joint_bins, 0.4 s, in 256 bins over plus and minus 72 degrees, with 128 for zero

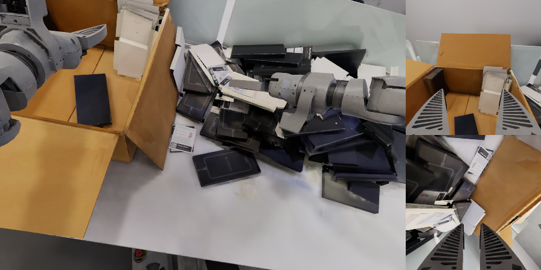R joints 28 -61 -125 -110 -54 2 10, 646 -70 201, 61 54 -58, -25 83 51, 35. L joints 50 30 -7 -111 -33 67 -2, 735 325 299, 90 -12 -43, -13 -99 1, 119. Camera 256 188 686, 43 -24 -87, -17 -97 18

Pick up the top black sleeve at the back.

112 126 142 124 152 101 137 75 128 128 128 128 128 128 128 255
